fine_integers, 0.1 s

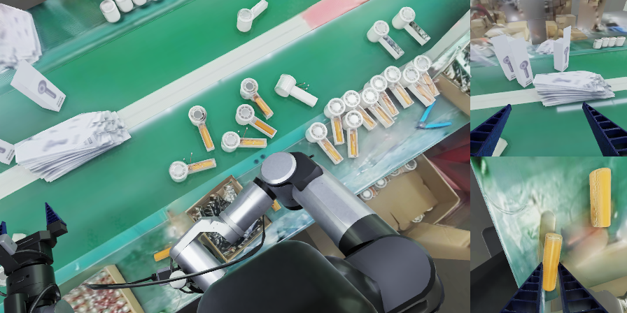R 174 104 33, -3 22 -98, 97 -24 -9, 22. L 495 379 240, 96 -6 -28, -8 -99 -6, 103. Camera 173 -26 1023, 23 -14 -96, -52 -86 0
17404,10358,3286,-23282,-18045,-1585,2217,49462,37892,23972,25032,-1570,18840,10340

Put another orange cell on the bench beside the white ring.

17873,9583,6789,-23610,-17632,-1642,0,49472,37894,23967,25042,-1567,18850,10340
